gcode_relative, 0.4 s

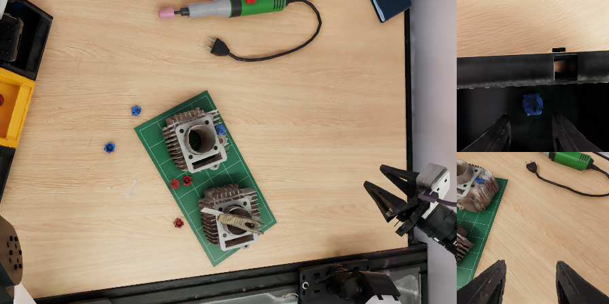R 255 -253 220, 60 48 -64, 63 -78 1, 41. L 525 371 36, 34 -11 -93, -30 -95 1, 32. Camera 306 207 714, 0 -33 -94, -2 -94 33

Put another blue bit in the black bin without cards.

T1 G91 G1 X0.0 Y0.0 Z0.0 A0.0 B0.0 C0.0 S42.2
T2 G91 G1 X-17.2 Y-27.1 Z50.7 A0.7 B2.8 C-0.3 S38.5
